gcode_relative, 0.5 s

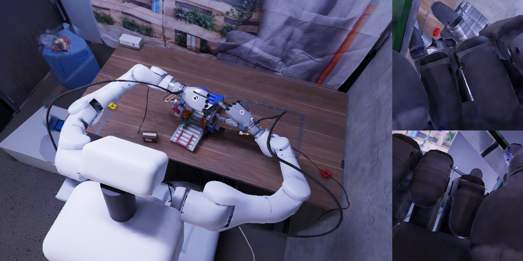R 522 -90 233, 33 79 -52, -47 -34 -81, 32, tips -51 -143 240, -47 -183 240, -19 -136 143, 4 -133 146, 21 -137 140. L 500 -60 232, 55 -40 -73, -9 -90 42, 13, tips -77 154 213, -77 177 215, -35 142 113, -14 142 110, 7 145 107. Camera -170 -242 1221, 48 18 -86, 34 -94 0

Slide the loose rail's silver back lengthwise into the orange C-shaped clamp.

T1 G91 G1 X-7.3 Y-15.8 Z3.7 A0.0 B0.0 C0.0 S34.5
T2 G91 G1 X-7.0 Y4.3 Z4.4 A1.2 B-2.1 C0.5 S0.0
